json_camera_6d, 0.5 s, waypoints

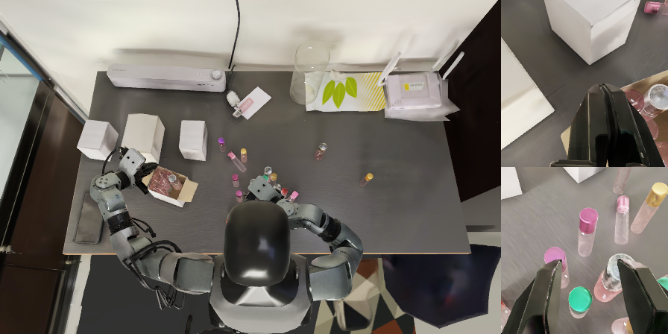R 1 64 986, -60 -34 73, 68 -69 23, 36. L -280 -4 995, 58 -34 74, 72 65 -26, 0. Camera 1053, -1 -35 -94
{"right": {"position": [0.001, 0.064, 0.986], "rotation": [-0.421, -0.635, -0.648, 0.684, -0.692, 0.233], "gripper": 0.036}, "left": {"position": [-0.280, -0.004, 0.995], "rotation": [0.389, -0.680, -0.621, 0.717, 0.647, -0.259], "gripper": 0.000}}

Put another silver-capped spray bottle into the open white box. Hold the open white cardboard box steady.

{"right": {"position": [0.022, 0.053, 0.983], "rotation": [-0.355, -0.634, -0.687, 0.708, -0.662, 0.245], "gripper": 0.036}, "left": {"position": [-0.280, -0.005, 0.993], "rotation": [0.388, -0.677, -0.625, 0.717, 0.648, -0.257], "gripper": 0.000}}
